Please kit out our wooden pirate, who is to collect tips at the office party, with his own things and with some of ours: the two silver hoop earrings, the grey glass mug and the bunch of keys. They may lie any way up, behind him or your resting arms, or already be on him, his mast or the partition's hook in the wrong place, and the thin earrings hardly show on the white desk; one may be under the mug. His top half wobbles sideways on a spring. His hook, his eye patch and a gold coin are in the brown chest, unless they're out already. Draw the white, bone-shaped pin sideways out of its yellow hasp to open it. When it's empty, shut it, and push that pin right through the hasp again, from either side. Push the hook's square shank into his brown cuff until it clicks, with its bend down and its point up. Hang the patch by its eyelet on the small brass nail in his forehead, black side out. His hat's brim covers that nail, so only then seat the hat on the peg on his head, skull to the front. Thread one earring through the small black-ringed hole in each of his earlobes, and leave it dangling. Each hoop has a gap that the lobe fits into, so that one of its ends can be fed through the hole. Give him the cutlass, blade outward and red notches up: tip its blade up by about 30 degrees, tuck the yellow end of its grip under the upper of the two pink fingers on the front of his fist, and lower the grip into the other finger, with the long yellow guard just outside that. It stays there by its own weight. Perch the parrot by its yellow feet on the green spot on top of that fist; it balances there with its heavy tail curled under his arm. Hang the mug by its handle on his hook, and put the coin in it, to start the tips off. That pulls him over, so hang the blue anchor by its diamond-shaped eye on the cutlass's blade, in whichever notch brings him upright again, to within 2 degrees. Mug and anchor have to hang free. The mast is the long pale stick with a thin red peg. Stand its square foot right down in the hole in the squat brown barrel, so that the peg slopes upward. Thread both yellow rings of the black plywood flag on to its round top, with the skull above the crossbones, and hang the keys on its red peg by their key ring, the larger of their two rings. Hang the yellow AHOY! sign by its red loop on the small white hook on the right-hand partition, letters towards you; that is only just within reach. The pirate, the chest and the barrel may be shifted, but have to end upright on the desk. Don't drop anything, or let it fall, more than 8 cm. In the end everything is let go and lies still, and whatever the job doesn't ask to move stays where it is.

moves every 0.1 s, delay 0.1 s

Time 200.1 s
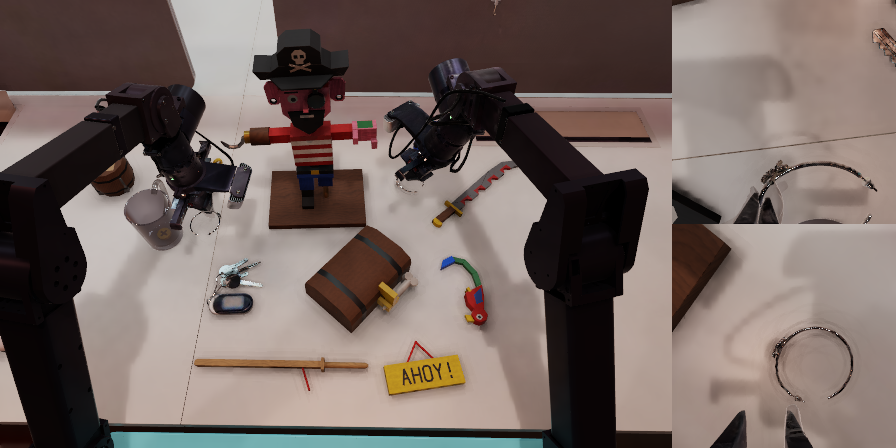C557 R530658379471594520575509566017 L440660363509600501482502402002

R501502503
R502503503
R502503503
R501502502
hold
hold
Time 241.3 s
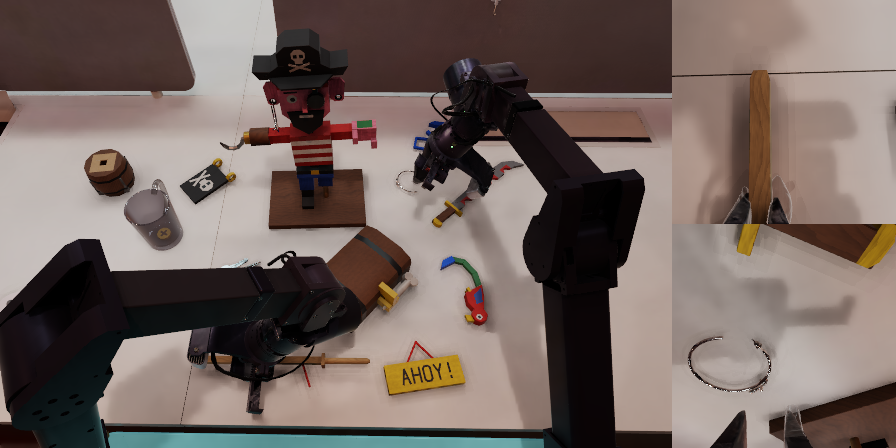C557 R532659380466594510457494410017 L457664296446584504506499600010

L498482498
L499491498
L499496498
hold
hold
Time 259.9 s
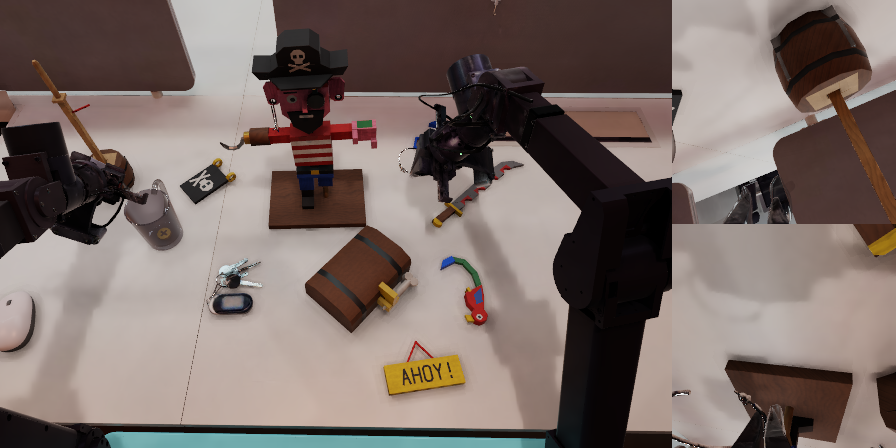C557 R528649373462590522498523403002 L405642369492566575410462523010

R501487494515481497499 L520501487494514516500
R501488495515481497499 L519501487494515516500
R501488495514481497499 L519501487495515517500
R500488496514482497499 L518501487495515517500
R500488495514482497499 L517501488495515517500
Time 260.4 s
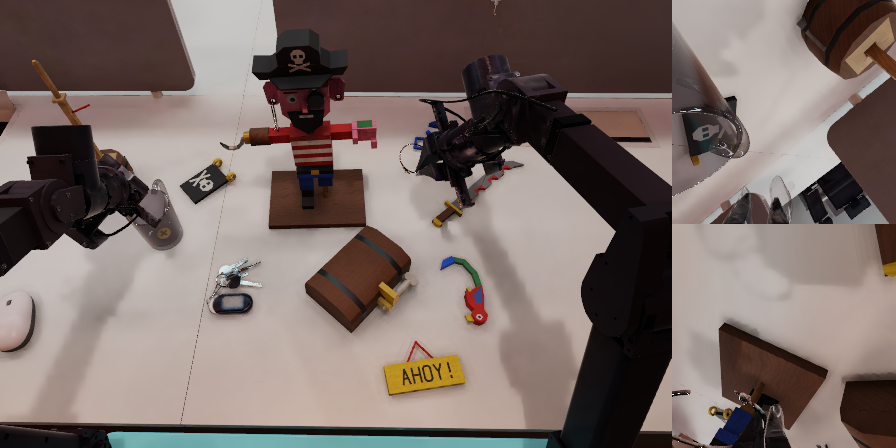C557 R529643369458586528529543414002 L416641362494569572433444549010

R500487496515482496499 L516502488495515517500
R500487497515482496499 L515503488496515517500
R499487498515481496499 L515503487496515516500
R498488498515481496499 L514503488496515517500
R498488498515482497499 L513504488496516517500
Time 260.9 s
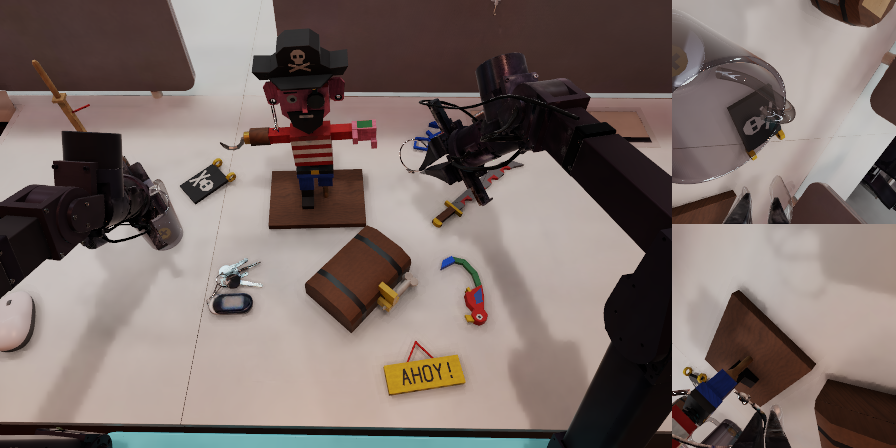C557 R529637366454582534553556436002 L424641357496572570462435565010

R497487499514482497499 L512505488496516517500
R496485500515482497499 L511505487496515517500
R495485500515482497499 L511505488497515517500
R495484501515482497499 L510506488497515517500
R495486501514483497499 L509507488496515517500
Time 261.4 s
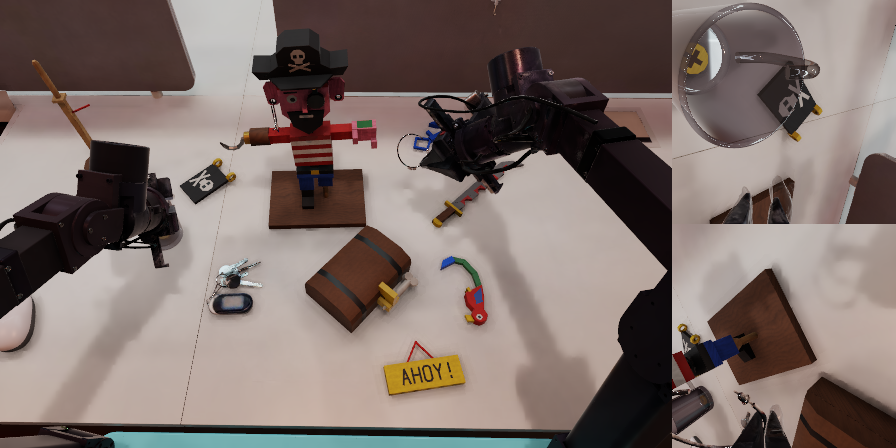C557 R528631364448578536568563463002 L430642351497574568493432573010

R495488502512486498499 L508507488496516517500
R495489502510489499499 L507508487496516517500
R495490502509490499499 L507508487497516517500
R495488503510490499499 L506508487497515518500
R493485503512487499499 L506508488497515518500
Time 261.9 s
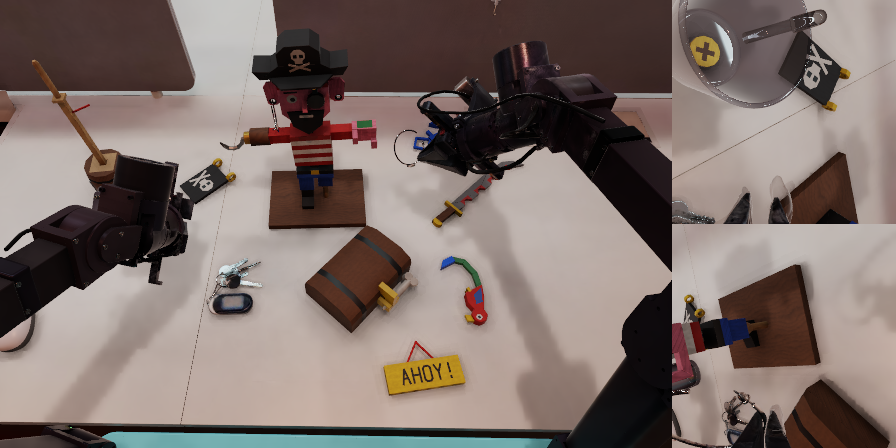C557 R527627364443574537576564488002 L435645345497576565531439573010

R491483503514485499499 L505509488496515517500
R490482503516483499499 L504510487496516517500
R489482503516482498499 L504510486496516517500
R488482504517482499499 L504510487497516517500
R487484504516482499499 L504510487497516517500
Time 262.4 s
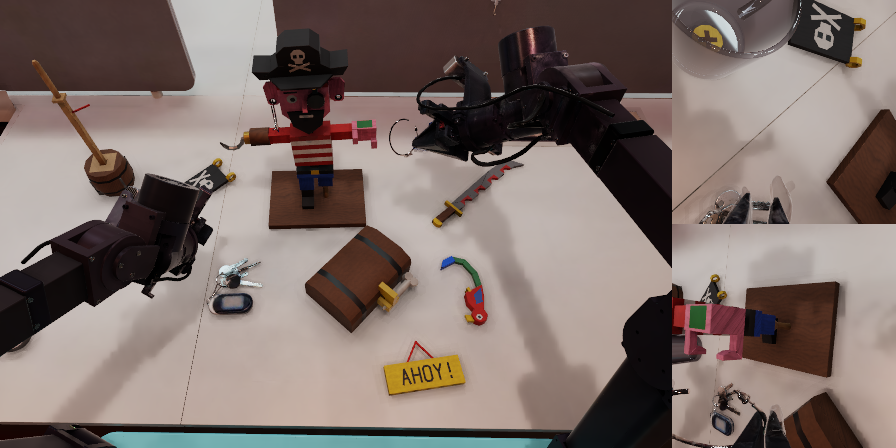C557 R524620364437568538577562517002 L438649340496578562559452565010

R487487505516483499499 L503511487497515517500
R487487505516483499499 L503510487496515517500
R486487506516483499499 L503511487496516517500
R485487506516483499499 L503511487496516517500
R485489506516483499499 L502512486496516517500
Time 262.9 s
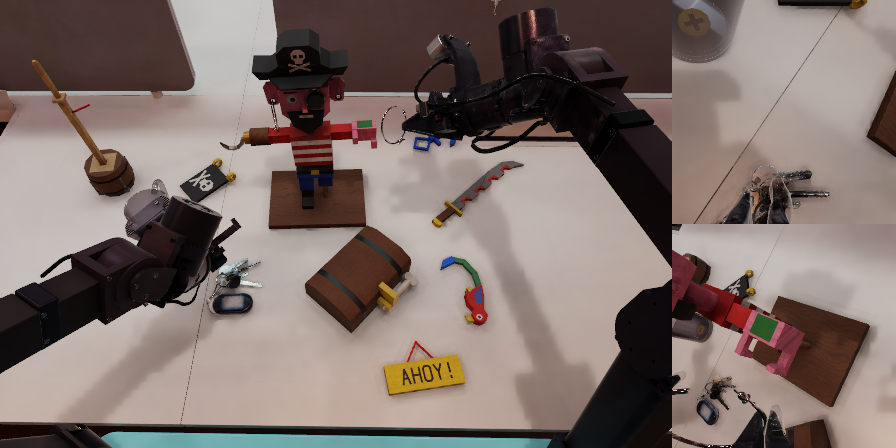C557 R519613367428560536568551552002 L442653333494581559585473545010

R485490507517483499499 L502512486497516517500
R486492508517483499499 L502512486497516517500
R485493508517483499499 L502511488497515516500
R485495509517484499499 L500508492498511513500
R485496509517484499499 L499506494498508510500
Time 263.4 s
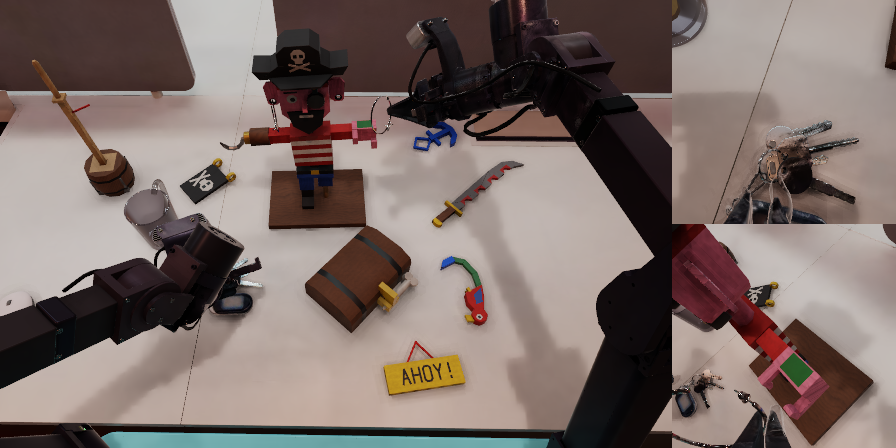C557 R513610370421553531553532578002 L445658328492582557597493523010

R485497511517484498499 L497503497499504506500
R486499512518485498499 L496502498500501504500
R486503512518485498499 L496501499500500503500
R487504513517486498499 L497500500501499503500
R490502509512490499499 L497501500501499503500
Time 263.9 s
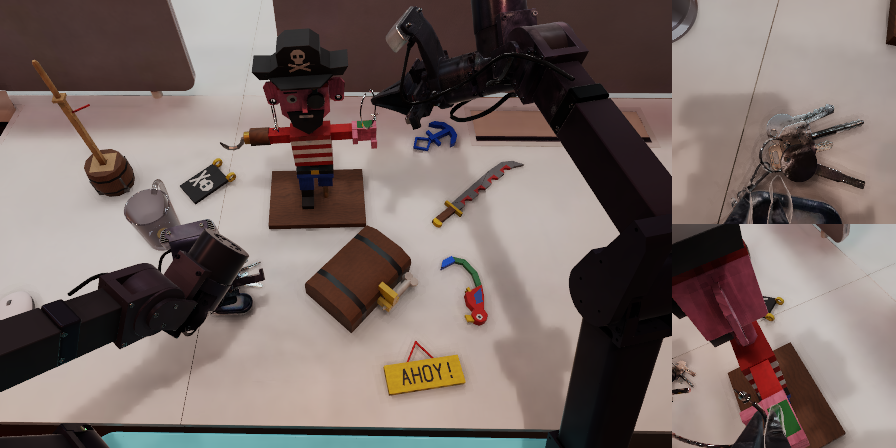C557 R508610375418550527537510592002 L445658327492582556598496519010

R492503507509492500499 L496501501
R493503506508493500499 L497501500
R493505507507493500499
R492504507507494500499
R493503504505495500499
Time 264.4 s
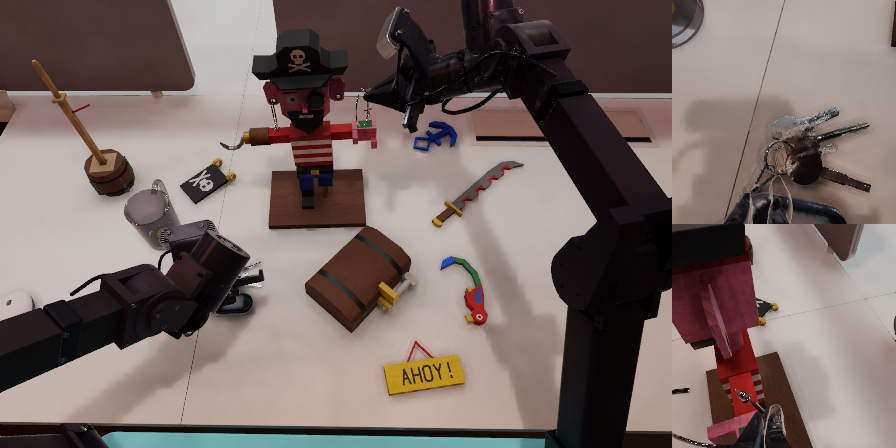C557 R506611379416548525527496596002 L444658327490582557598498520010

R494503504505495500499
R494503505506495500499
R495503504504496500499
R496502502502498501499
R497501500
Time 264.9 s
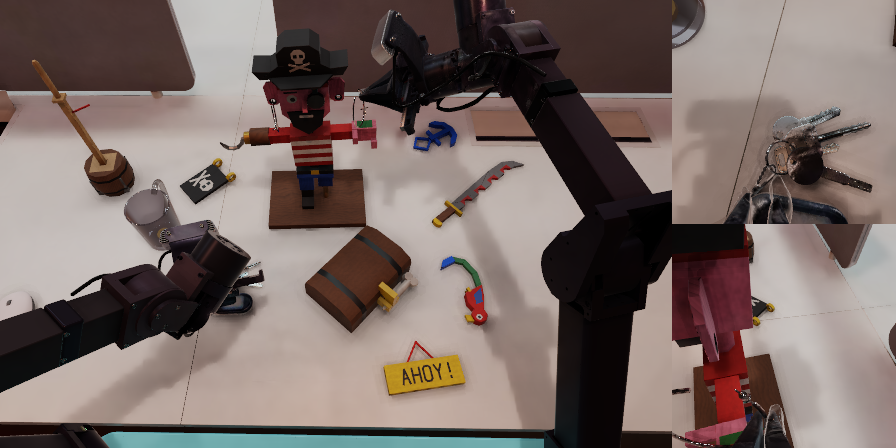C557 R505613381416548524522489597002 L444658327490582557598499520010

R497500500
R497496500
R497496500
R497497500
R498498500
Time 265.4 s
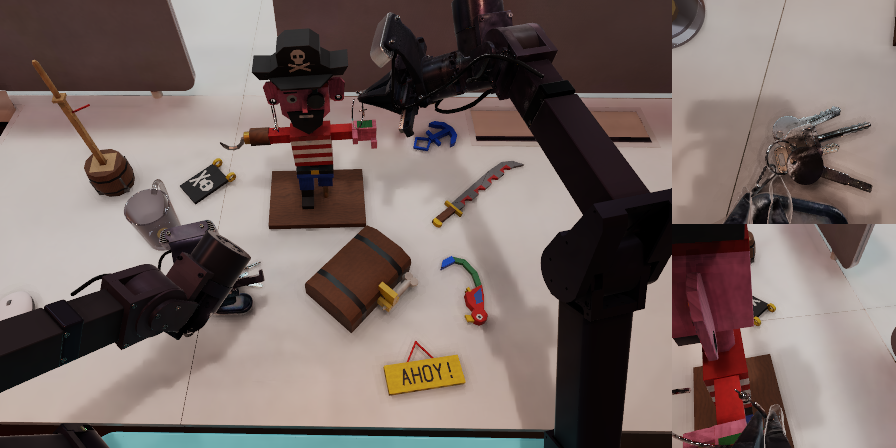C557 R504614381415547524521489597002 L444658327490582557598499520010

hold
hold
hold
R496500500
R492501500501499499499
R491501500
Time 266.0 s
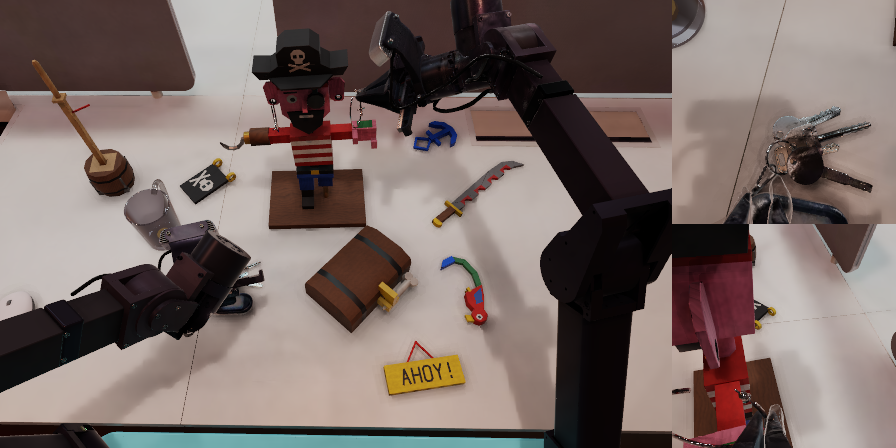C557 R503613381415546523521489597002 L444658327490582557598499520010

R492505501
R494509502
R497508504
R497509504
R496509504
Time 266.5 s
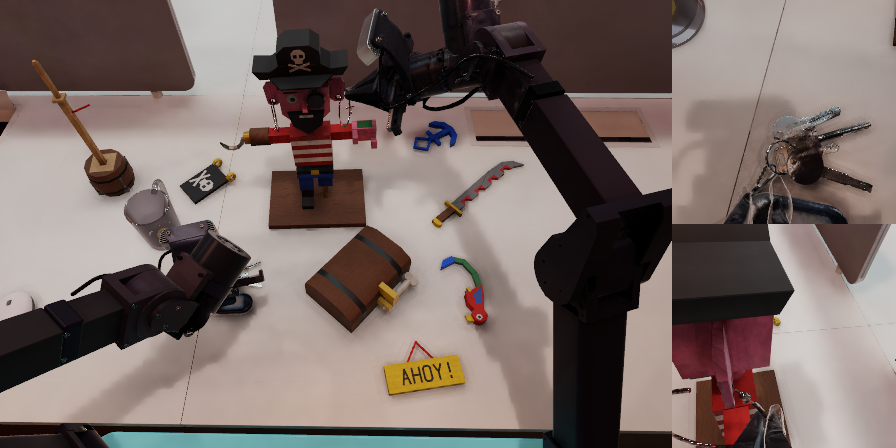C557 R499612380414546522519487597002 L444658327490582557598499520010

R495508504500501498499
R498507503
R501507504
R501507504
R501507504
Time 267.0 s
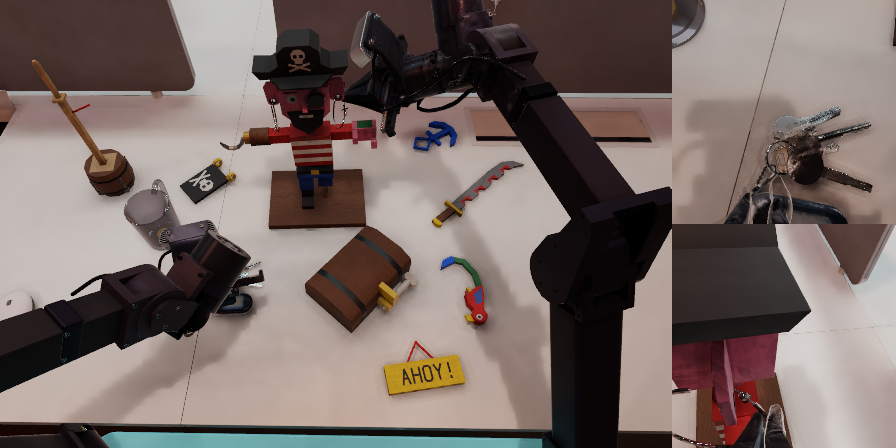C557 R497612380414546522518487598002 L444658327490582557598499520010

R502506504
R502505503
R501503501
hold
hold
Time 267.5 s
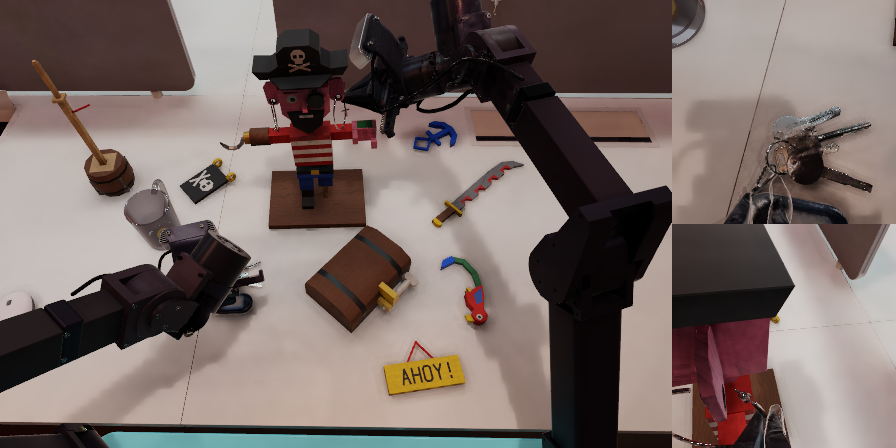C557 R498614380415547523519487597002 L444658327490582557598499520010

R500501501
R501501502
R502501502
R502501502
R502500501
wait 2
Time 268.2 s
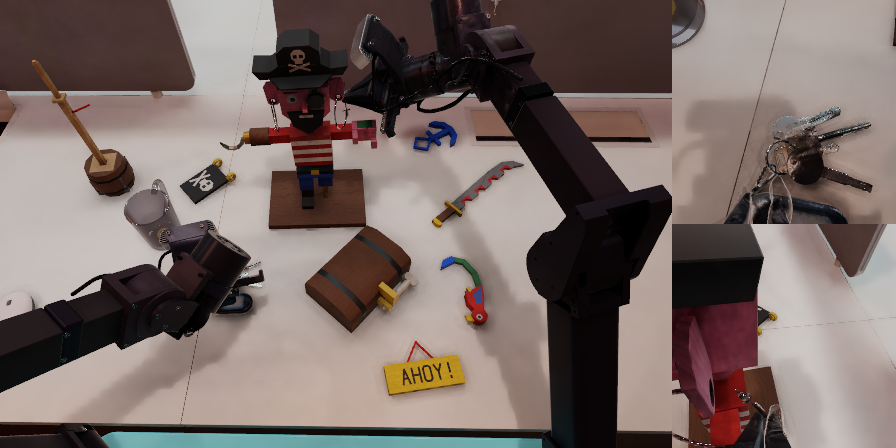C557 R498614381415548523519487597002 L444658327490582557598499520010

hold
R501499500
R501499501
R501499502
R501500502
R501500502
R500500502
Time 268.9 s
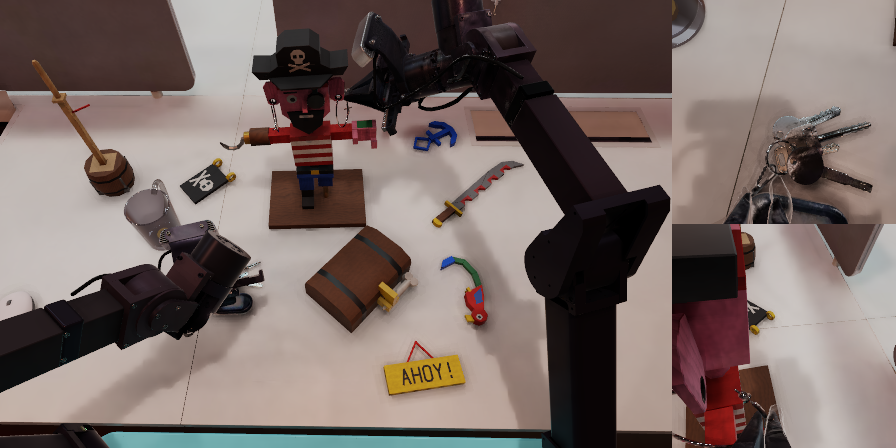C557 R499614383415548524520487597002 L444658327490582557598499520010

R500500501
R500499501499500501499
hold
R500499501
hold
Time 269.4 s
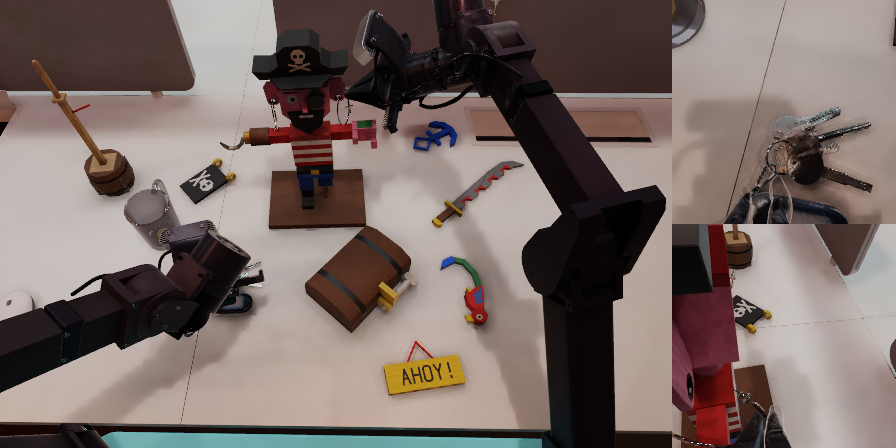C557 R499614384415548524520487597002 L444658327490582557598499520010

hold
hold
hold
R499499499498500501499
hold
R500500499497500502499
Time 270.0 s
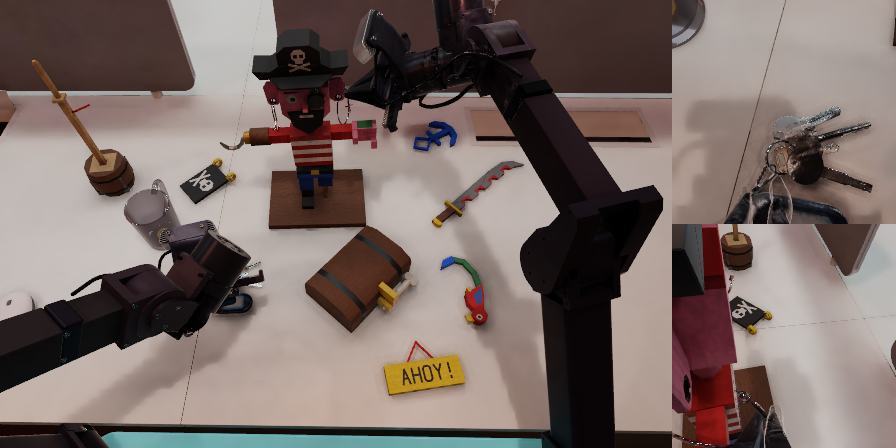C557 R499614384415547523520488597002 L444658327490582557598499520010

R500500500496500502499
R500501501496501502499
R500501500495501501499
R500500500496501502499
R500500500496501502499
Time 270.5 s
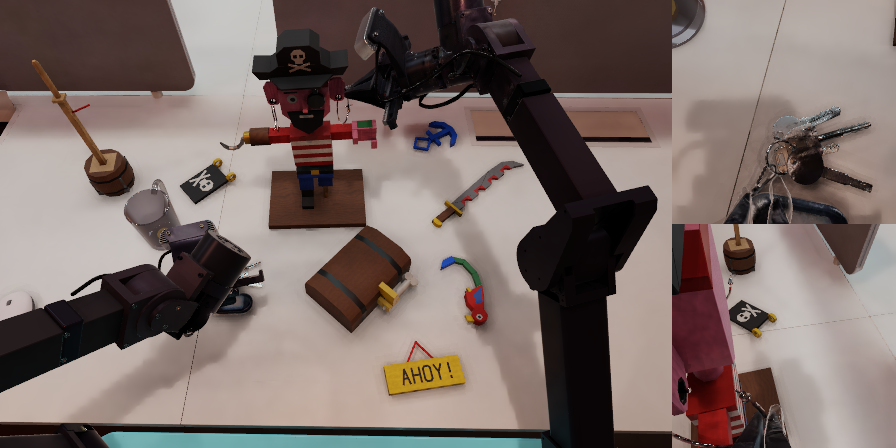C557 R499614384414546521521495598002 L444658327490582557598499520010

R500500501496501502499
R500499501496501502499
R500501500495501501499
R500501500495501501499
R500500500496501501499
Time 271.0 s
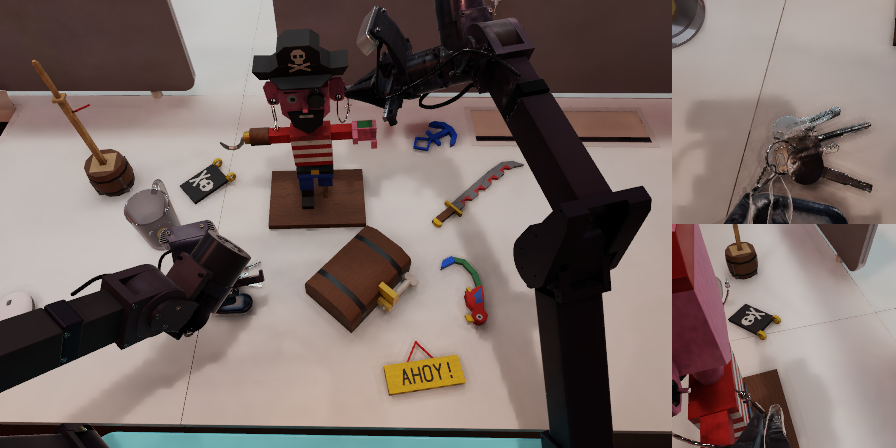C557 R499614384413546520523501597002 L444658327490582557598499520010

R501500500496501501499
R501500500495501501499
R500501500495500502499
R500502500495500502499
R500501500496501501499
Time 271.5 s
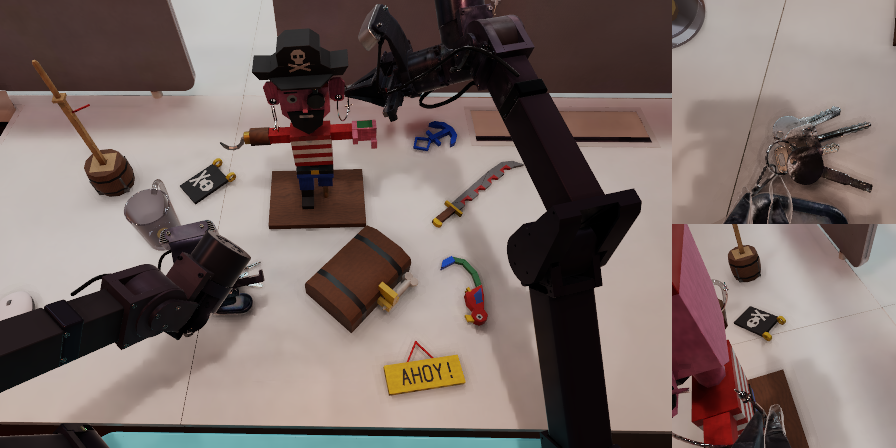C557 R499615385413545518524507597002 L444658327490582557598499520010

hold
hold
hold
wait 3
R500500500500500500514
R500500500500500500514
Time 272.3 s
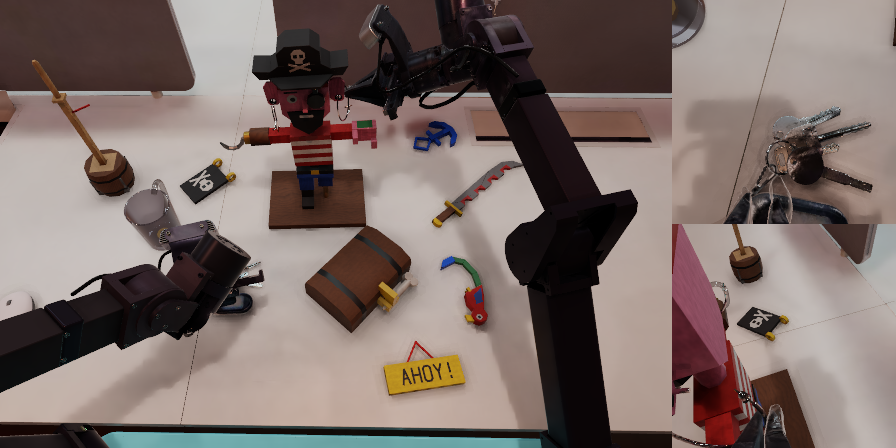C557 R499615385412545518525510596003 L444658327490582557598499520010

R500500500500500500511
hold
hold
hold
hold
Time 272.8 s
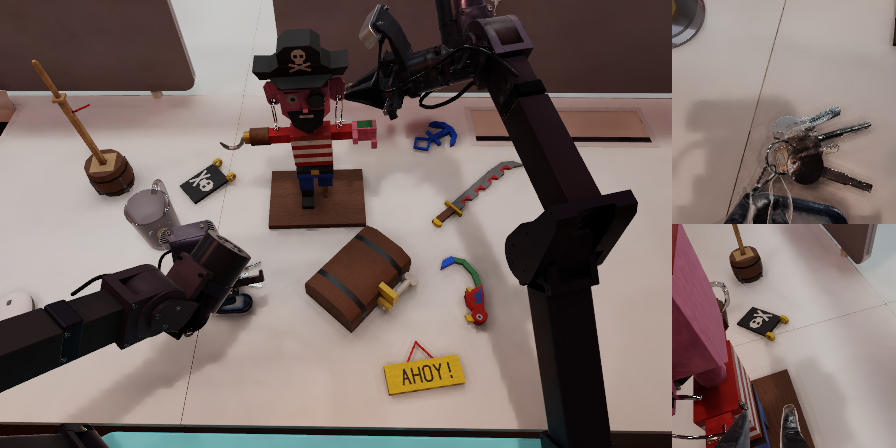C557 R499615385412545518525510596015 L444658327490582557598499520010

R504503499
R508505499
R512505499
R514501498
R512501498503499501500
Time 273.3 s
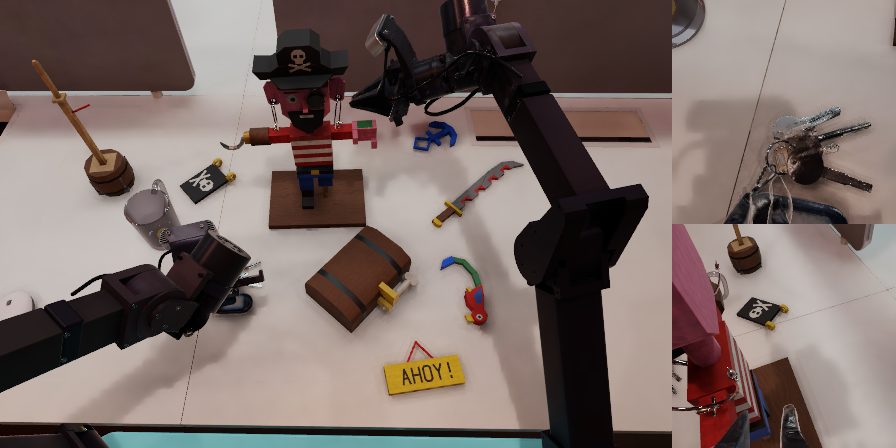C557 R502618384413546517526513596015 L444658327490582557598499520010

R508500498503499501500
R506500498
R506498498
R507498499
R507499499
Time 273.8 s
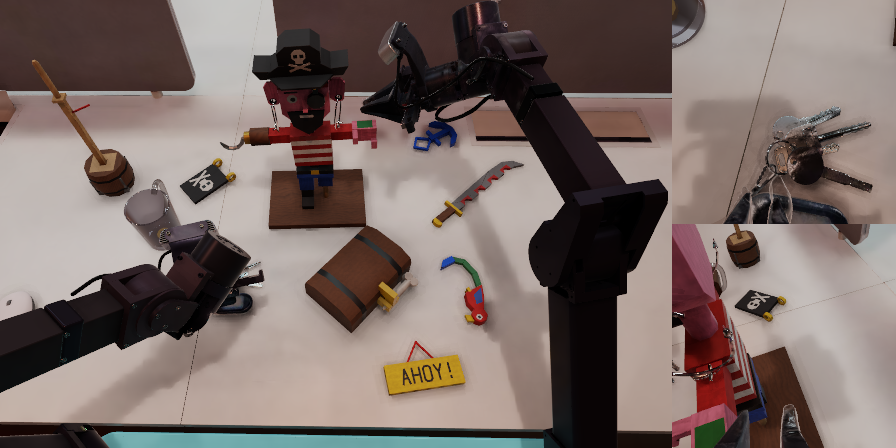C557 R507621383413546518526512596015 L444658327490582557598499520010

R506500498
R504499498
R502497498
R500496499
R500495499
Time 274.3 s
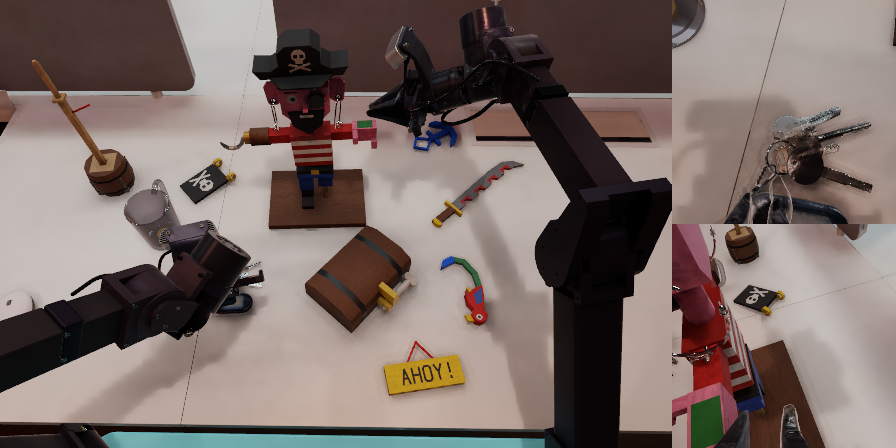C557 R509622383413546518526512596015 L444658327490582557598499520010

R500495499
R500495499
R500496499
R500497500
hold
hold
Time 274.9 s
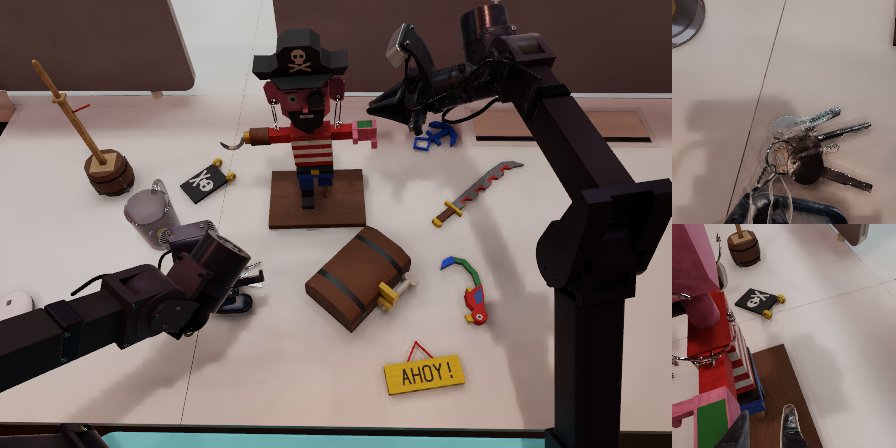C557 R508621383412545518525510596015 L444658327490582557598499520010

hold
L499505504
L498510507
L498514509
L500514510499501499500
L501512509
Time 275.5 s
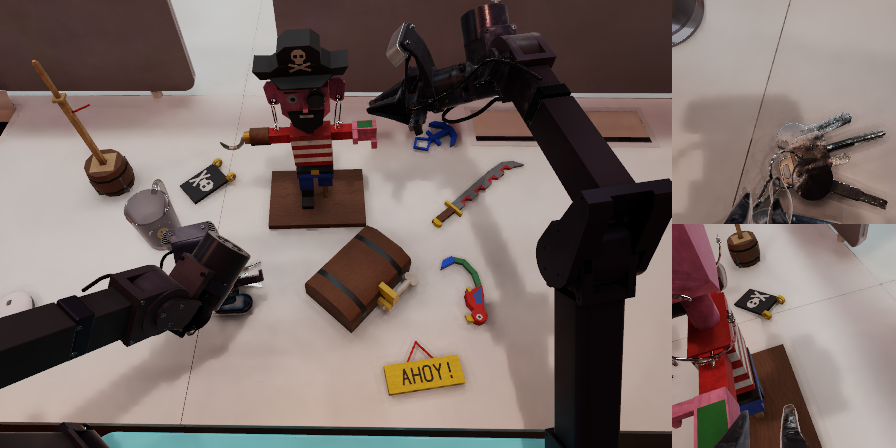C557 R508620383412545518525510596015 L443663329488582556598500521010

L502506506
L502505505
L501506505
L500507504
L501504503
